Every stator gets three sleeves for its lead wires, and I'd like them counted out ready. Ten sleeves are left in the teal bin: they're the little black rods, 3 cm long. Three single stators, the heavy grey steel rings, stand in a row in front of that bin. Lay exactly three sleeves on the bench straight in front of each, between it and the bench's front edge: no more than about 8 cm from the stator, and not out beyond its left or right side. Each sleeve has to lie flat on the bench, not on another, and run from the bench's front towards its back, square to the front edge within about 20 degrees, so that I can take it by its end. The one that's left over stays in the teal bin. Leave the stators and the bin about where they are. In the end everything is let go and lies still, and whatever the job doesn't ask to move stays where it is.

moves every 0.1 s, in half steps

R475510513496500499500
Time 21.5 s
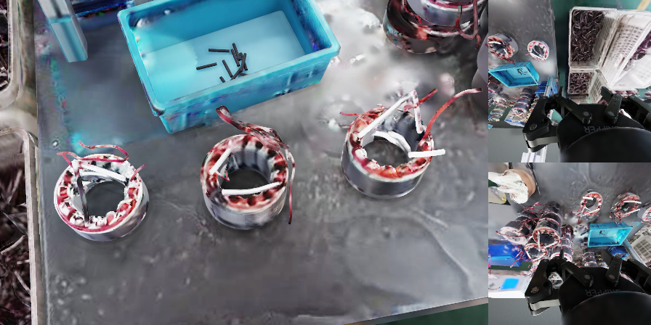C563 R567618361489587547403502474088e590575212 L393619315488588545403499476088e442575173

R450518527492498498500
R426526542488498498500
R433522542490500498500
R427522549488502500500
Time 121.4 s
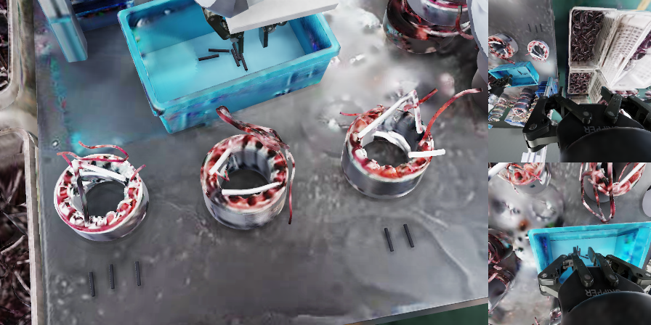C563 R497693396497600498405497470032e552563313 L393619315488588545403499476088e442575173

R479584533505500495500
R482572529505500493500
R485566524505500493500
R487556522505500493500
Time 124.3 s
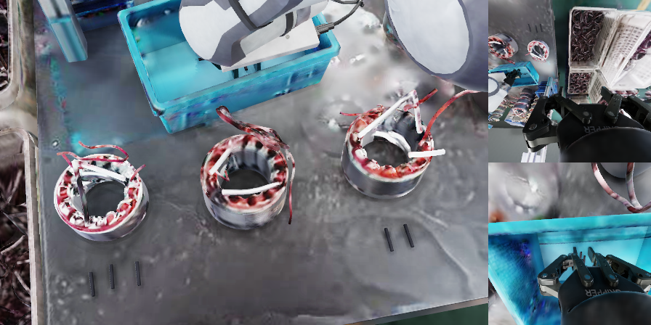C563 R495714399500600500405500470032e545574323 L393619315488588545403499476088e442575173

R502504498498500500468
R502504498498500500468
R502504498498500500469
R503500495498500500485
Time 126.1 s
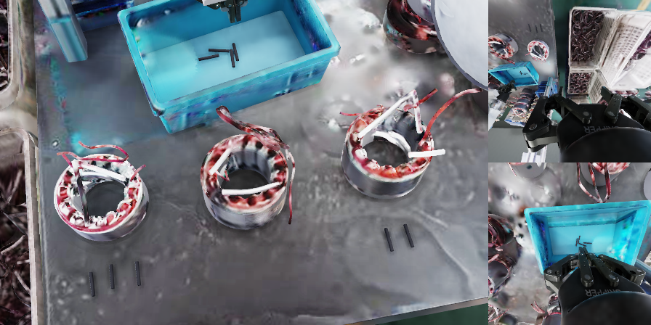C563 R491687405501600502405501470004e549566315 L393619315488588545403499476088e442575173

R494480478
R494480478
R496478481
R497478485
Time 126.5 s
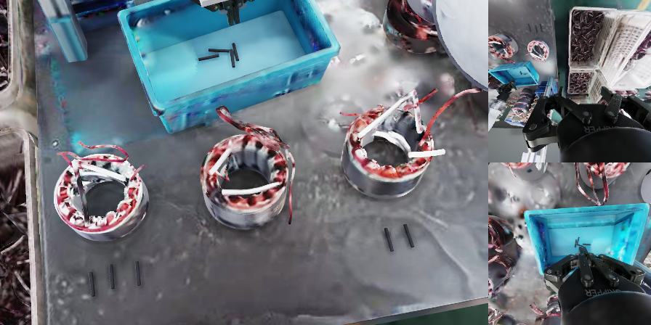C563 R491686403501600500405502469004e549565315 L393619315488588545403499476088e442575173

R498482489
R500488492
R501498494
R503504495
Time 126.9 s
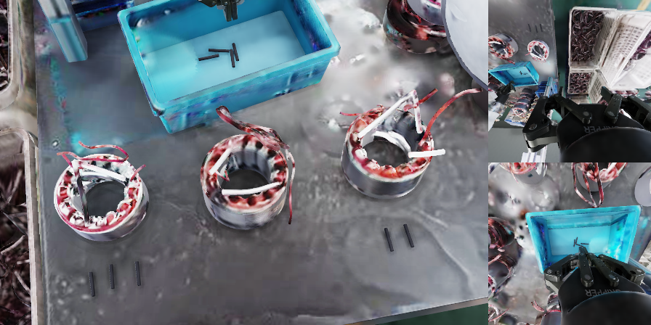C563 R490683402501600500405501470004e550564314 L393619315488588545403499476088e442575173

R503508496
R505506497
R502504500
hold
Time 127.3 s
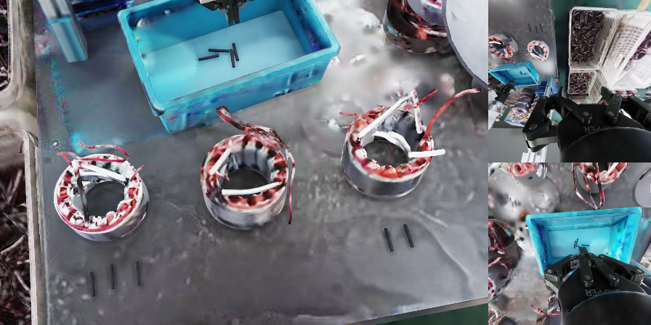C563 R491684402501600499404500471004e550564314 L393619315488588545403499476088e442575173

hold
R497500504
hold
hold
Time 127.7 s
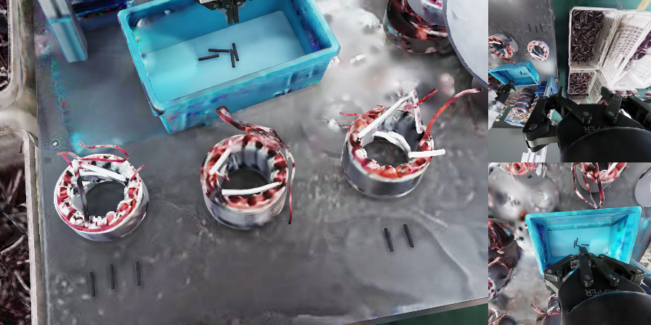C563 R491684402500600499404500471004e550564314 L393619315488588545403499476088e442575173

hold
hold
R520492480
R541484457496500499496
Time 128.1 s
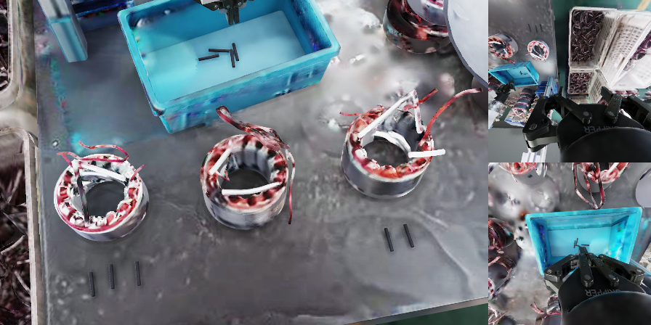C563 R491684401500600499405500470004e551564313 L393619315488588545403499476088e442575173

R541484459
R551484447496502499496
R557486438
R565492429496504499496
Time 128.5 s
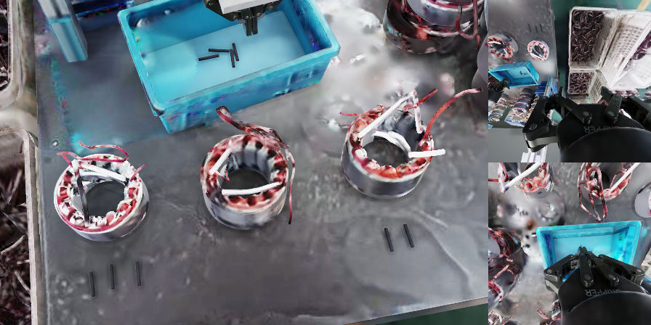C563 R498683394501600497404500471004e554560308 L393619315488588545403499476088e442575173

R571494422496504497496
R573494421495504497496
R573492423
R572492425496504499496
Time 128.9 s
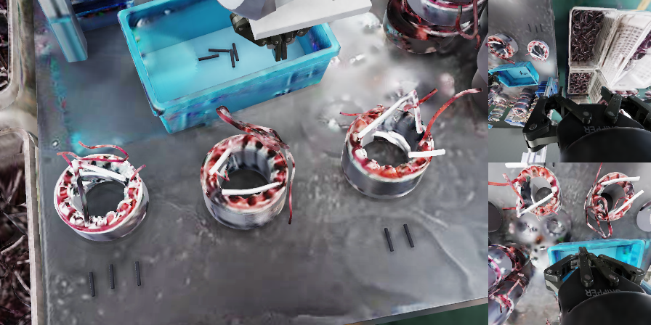C563 R509683383502600494404500472004e559555300 L393619315488588545403499476088e442575173

R574492425
R574492425496504499496
R574490425
R574490427496504499496
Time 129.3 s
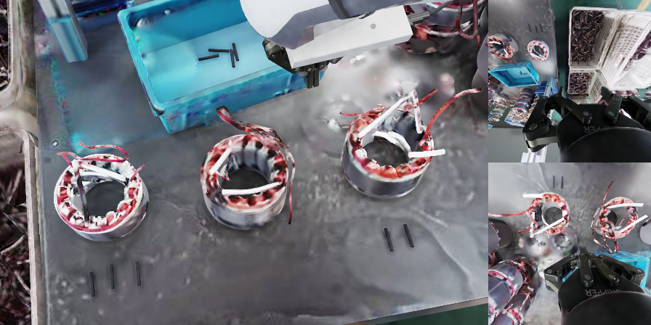C563 R519683372503600491403500474004e565551291 L393619315488588545403499476088e442575173

R573488429
R573488429496504499496
R571488429
R571488429496504499496
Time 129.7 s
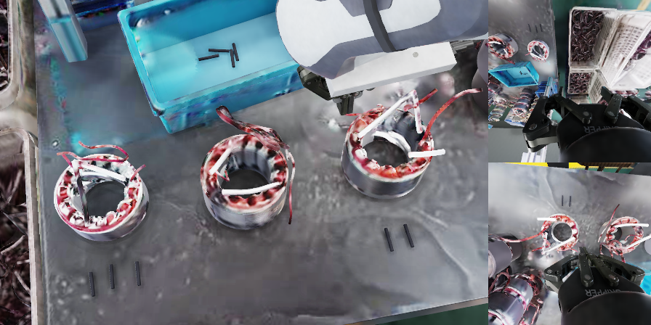C563 R530684361504599488403501475004e570549282 L393619315488588545403499476088e442575173

R571486429
R571486429496504499496
R572484427496504499496
R572482425494504499496
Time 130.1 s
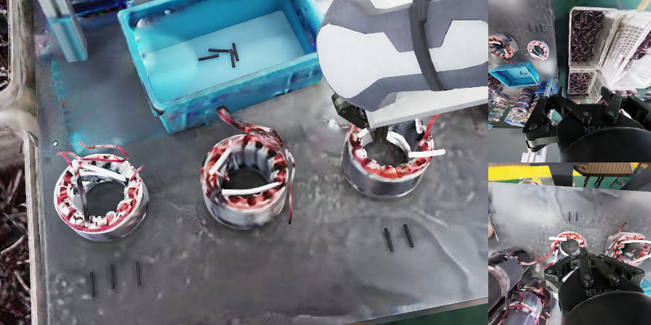C563 R540684351504599486403501477004e575548272 L393619315488588545403499476088e442575173

R574482427494504499496
R576482427
R570500434496502499496
R567520438496502497496
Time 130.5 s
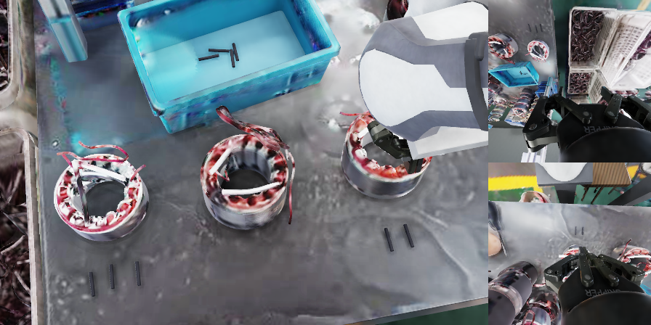C563 R549685340503598482402500479004e579549262 L393619315488588545403499476088e442575173

R564534445
R553554462499502496496
R543568478
R535580489499500496496
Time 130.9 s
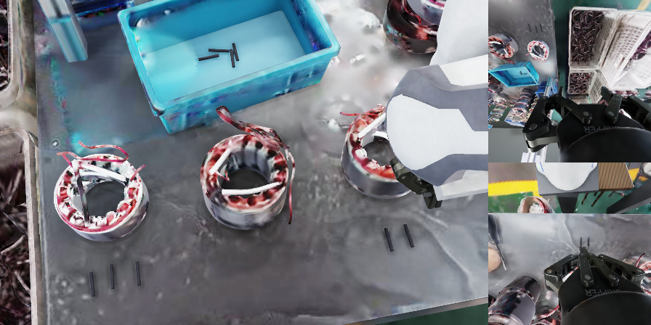C563 R555693331503598481402499482004e580549260 L393619315488588545403499476088e442575173

R527588497497498493496
R521594506495498493496
R516584513495496493496
R513572517495496495496
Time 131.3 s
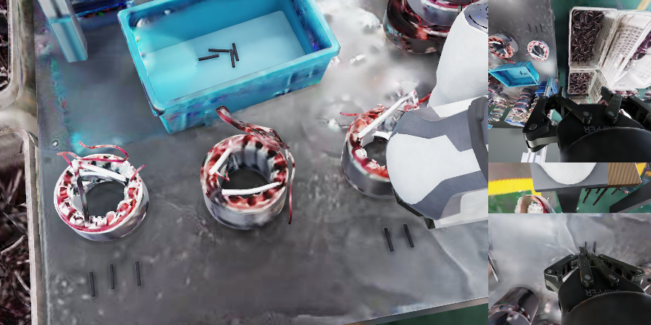C563 R557704329503598482402500483004e576548271 L393619315488588545403499476088e442575173

R511554518495496495496
R508538522497496495496
R504526523
R503518525
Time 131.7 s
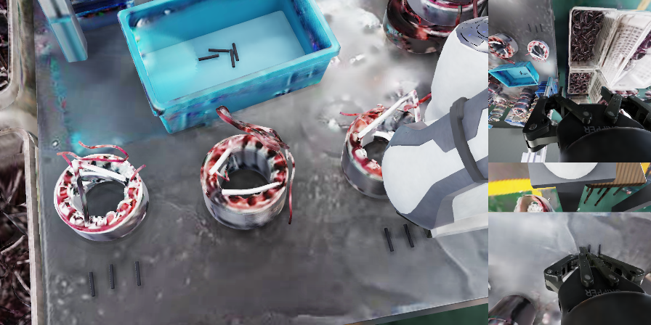C563 R558710329504598481402501482004e573548280 L393619315488588545403499476088e442575173

R501514525
R502510523
R502508523498496498516
R502506523498496498516
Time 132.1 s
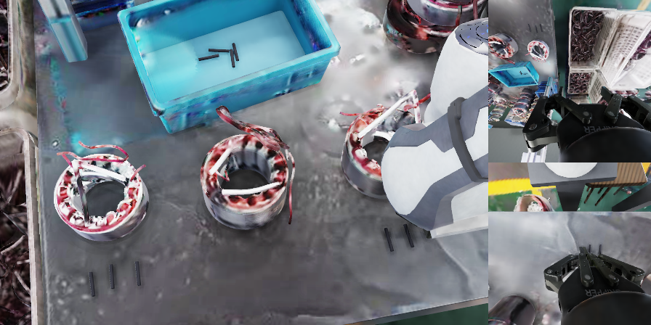C563 R558710329504598481402501482009e573548281 L393619315488588545403499476088e442575173

R503462517498498498516
R504418509500498498506
R496376511
R484342517508500502500
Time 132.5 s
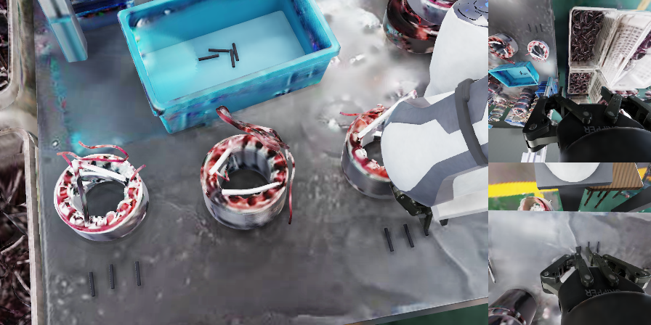C563 R558703331505597478402500481020e575548275 L393619315488588545403499476088e442575173

R464340540514502501509
R447352553516502501509
R433400560515504499508
R426444563509504498500
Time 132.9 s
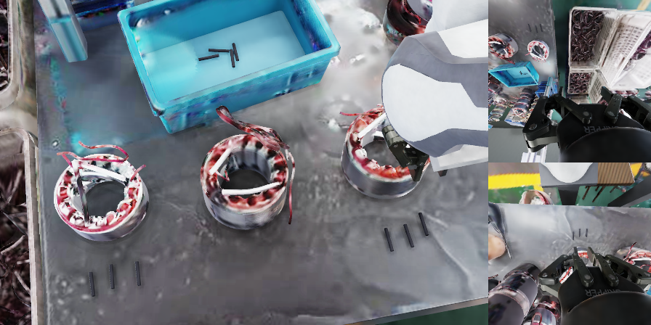C563 R552684340503599486402500479029e581549258 L393619315488588545403499476088e442575173

R424478564504506499500
R442496544498506498500
R437504551496506499500
R429506557498508500500
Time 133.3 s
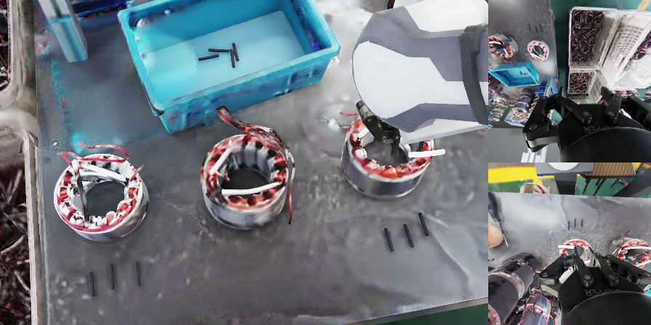C563 R545681348504599489402501479029e579548264 L393619315488588545403499476088e442575173

R417504569500508500500
R431504551500508500500
R426504553500508502500
R426504557500508502500
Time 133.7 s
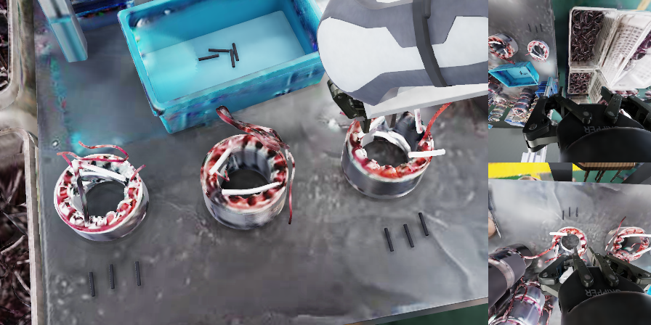C563 R537682356504599490402502479029e574548274 L393619315488588545403499476088e442575173

R417500567502508502500
R431500551502508502500
R426502555502508502500
R424502556502508502500
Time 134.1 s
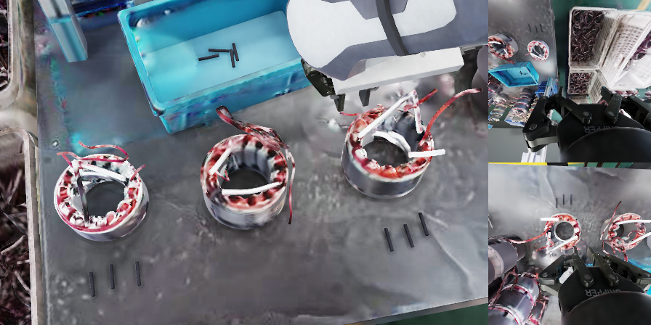C563 R530682364503600492402502479029e570549281 L393619315488588545403499476088e442575173

R416500565502508502500
R431498549500508502500
R428500555500508502500
R426502557500508502500
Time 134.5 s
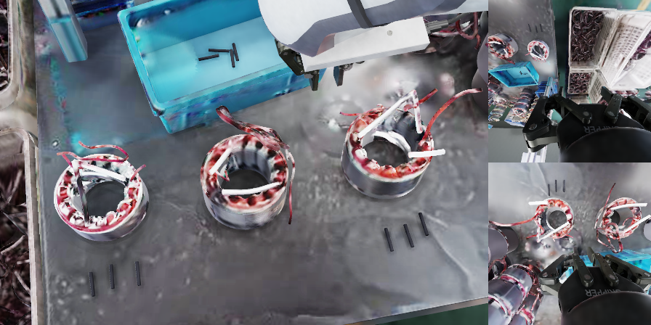C563 R522682373502600494402501479029e566550289 L393619315488588545403499476088e442575173

R418500565502508502500
R431498549502508500500
R428500553502508500500
R427500557502508500500
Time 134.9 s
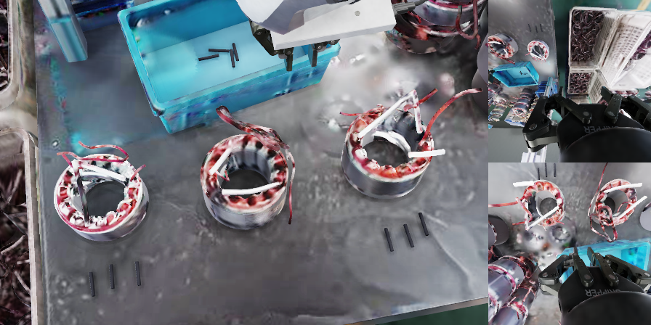C563 R513682381501600495402500480029e562553297 L393619315488588545403499476088e442575173

R422496566502506500500
R437496551502506498500
R435502552500506498500
R432508556501506496500
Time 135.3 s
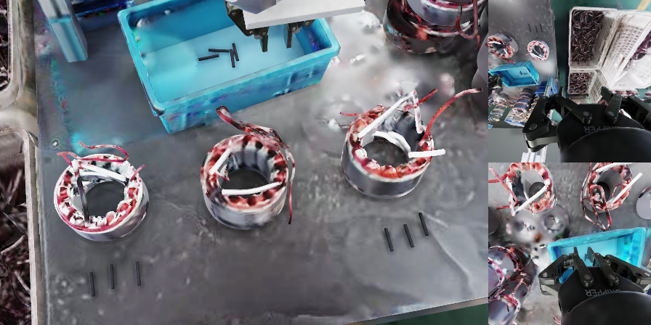C563 R505683390499600497402498481029e558556303 L393619315488588545403499476088e442575173

R426508563503506496500
R426528565503506496500
R431548562503506496500
R435564558503506496500
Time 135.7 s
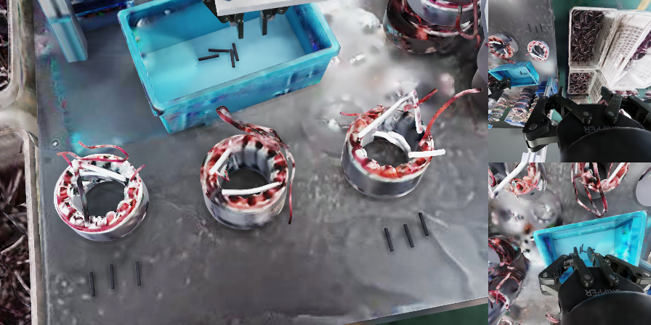C563 R497687398498600499402498482029e553562311 L393619315488588545403499476088e442575173

R451550543503504496500
R458558537503504496500
R466564528503504496500
R469568524503506496500
